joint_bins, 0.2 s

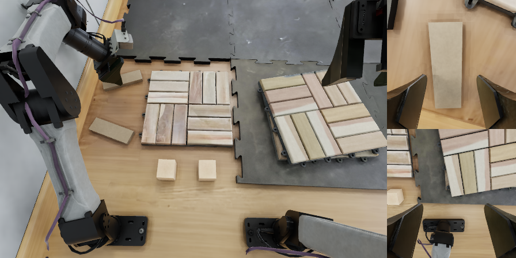R joints -11 84 109 -88 -5 -9, 267 -271 310, 46 0 -89, 0 -100 0, 87. L joints 13 145 135 -77 31 82, 494 282 50, 15 -49 -86, -94 -33 3, 70. Camera 58 3 560, 40 1 -92, 1 -100 -1

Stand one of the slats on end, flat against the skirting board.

128 128 128 128 128 128 255 128 127 120 136 128 127 207
